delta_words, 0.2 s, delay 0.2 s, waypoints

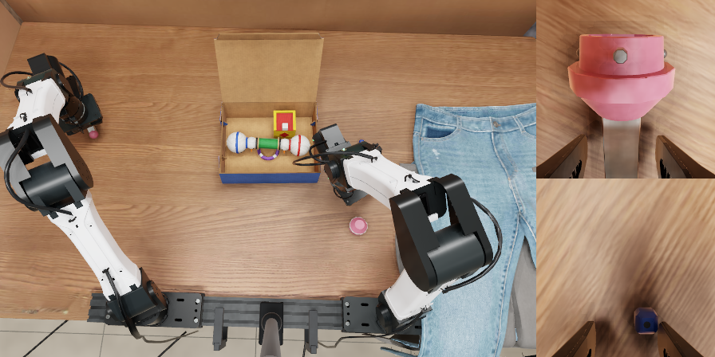R 198 891 299, 29 94 18, 50 2 -87, 35. L -458 892 463, -9 98 20, 90 0 43, 40. Camera 910, 0 94 33, 100 0 0

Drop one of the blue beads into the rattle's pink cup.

R right 7 down 6 near 10 tipnear 2 close 8 L right 0 tipaway 0 close 9
